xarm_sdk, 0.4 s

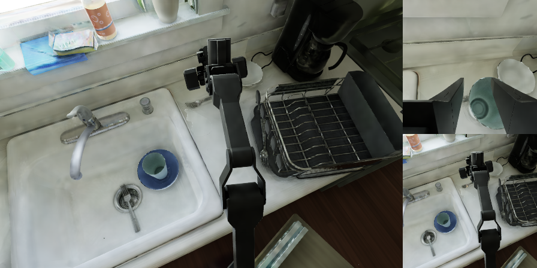R 518 -393 192, 63 -50 -60, -53 -84 14, 33. Camera 150 -1 750, 34 -32 -88, -68 -73 0
arm.set_servo_cartesian([518.0, -393.0, 191.9, 166.5, -52.1, -21.6])
arm.set_gripper_position(330)

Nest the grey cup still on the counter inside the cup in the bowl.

arm.set_servo_cartesian([518.7, -393.3, 181.4, 166.8, -51.6, -22.4])
arm.set_gripper_position(337)
